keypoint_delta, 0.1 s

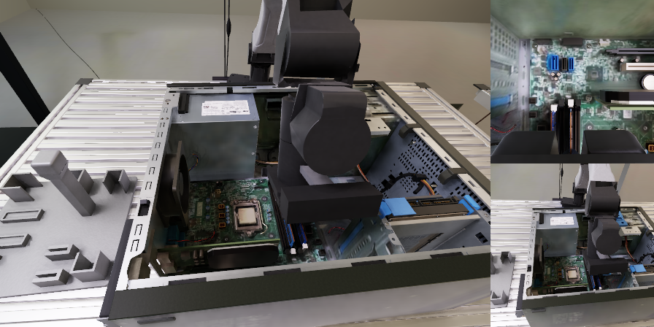R 82 332 207, 5 93 -36, -99 1 -11, 2. Camera 382, 3 73 69, 100 -5 0

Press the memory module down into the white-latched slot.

R500513502496501503505501504
